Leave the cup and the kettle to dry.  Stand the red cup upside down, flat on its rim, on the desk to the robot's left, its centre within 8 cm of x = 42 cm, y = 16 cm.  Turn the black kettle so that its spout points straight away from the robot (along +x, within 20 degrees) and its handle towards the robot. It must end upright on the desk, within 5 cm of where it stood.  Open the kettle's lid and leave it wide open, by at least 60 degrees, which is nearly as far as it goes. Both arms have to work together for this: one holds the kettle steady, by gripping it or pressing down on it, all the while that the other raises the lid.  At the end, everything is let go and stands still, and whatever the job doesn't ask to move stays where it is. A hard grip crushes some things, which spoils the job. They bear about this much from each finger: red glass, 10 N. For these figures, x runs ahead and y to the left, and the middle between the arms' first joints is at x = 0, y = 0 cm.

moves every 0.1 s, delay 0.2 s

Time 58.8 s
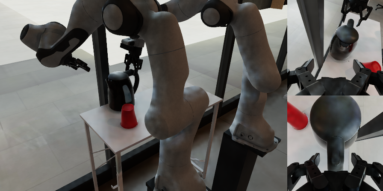C530 R479639558479596483437500578055e576537494 L422616519547570553582488444085e491533428

R500499499500500500460
R500499499500500500469
R500499499500500500469
R500499499500500500469
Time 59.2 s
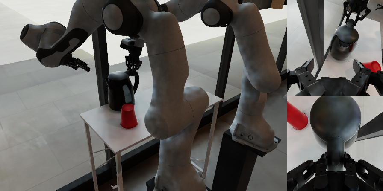C530 R479639558479596483437500578031e576537494 L422616519547570553582488444085e491533428

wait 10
R500498499
R500496499
R502493498500504500490
R503491497500507500490
R506489493500513500490
R510488490501518500490
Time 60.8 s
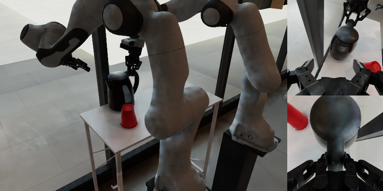C530 R479639558479596482439501579031e577537494 L422616519547570553582488444085e491533428

R512488487502522501490
R515488486502523501490
R516488486503524501490
R517489487502524501490
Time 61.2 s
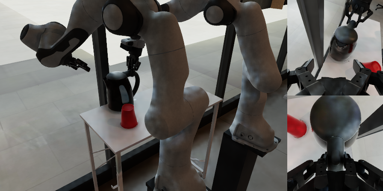C530 R479638554476596486456502590031e579535492 L422616519547570553582488444085e491533428

R516489487503524501490
R515490488503524501490
R513490488503524501490
R512490488502524501490
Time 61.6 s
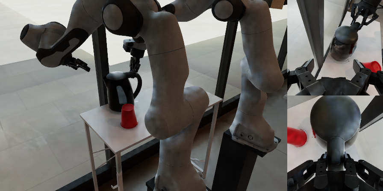C530 R482638549474596493479502598031e584531488 L422616519547570553582488444085e491533428

R510490489502524501490 L502501503
R509491490503524501490 L504502506
R508491490503524501490 L508504513500499500460
R507491490503524502490 L513506520500498500460
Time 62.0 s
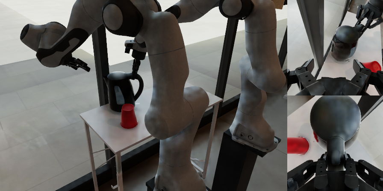C530 R483637543474597499504502600031e588528485 L422616519547571553582488444085e491533429

R505491490503524502490 L517508527500497499460
R504491491503523502490 L521508531500497498460
R503491491503523502490 L522508534500496497460
R502491492502523503490 L521508534501496497460
